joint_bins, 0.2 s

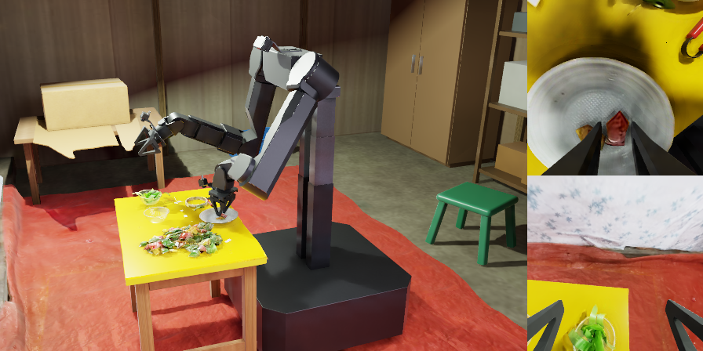R joints -11 10 0 -104 -3 2 57, 613 -260 222, 85 -6 -53, 1 -99 13, 99. L joints 39 -16 -100 99 47 43 -66, 369 -17 21, 10 -11 -99, -76 -65 0, 29. Torso joints 164. Base. Camera 834 1692 807, -33 -88 -34, -94 35 0

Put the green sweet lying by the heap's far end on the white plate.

128 128 128 128 128 128 128 253 128 124 128 145 122 133 133 72 128 128 128 128
